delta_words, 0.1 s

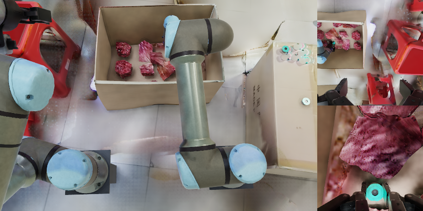R 64 1351 735, 0 100 0, 25 0 -97, 30. L -332 563 404, -1 88 48, -100 1 -4, 88. Camera 1377, 0 96 29, 100 0 0

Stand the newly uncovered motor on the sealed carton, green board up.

R right 1 up 46 near 1 tipaway 0 close 30 L open 1
